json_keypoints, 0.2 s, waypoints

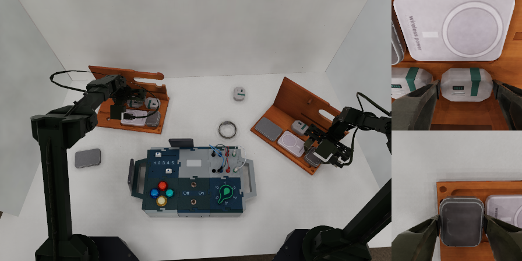R 305 -412 46, -13 11 -99, 70 71 -1, 51. L 572 248 37, 28 -5 -96, 16 99 0, 61. Camera -3 -1 871, 46 0 -89, -3 -100 -2
{"right": {"points": [320.5, -425.2, 164.5, 280.0, -437.1, 46.8, 329.9, -386.9, 45.8]}, "left": {"points": [538.7, 253.6, 151.8, 578.5, 287.6, 36.5, 565.6, 208.1, 36.7]}}

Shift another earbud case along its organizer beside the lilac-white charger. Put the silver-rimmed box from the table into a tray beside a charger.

{"right": {"points": [324.8, -423.7, 167.8, 290.4, -431.3, 49.4, 332.1, -389.8, 49.2]}, "left": {"points": [541.4, 252.2, 154.9, 581.8, 279.7, 40.1, 570.6, 212.8, 40.2]}}
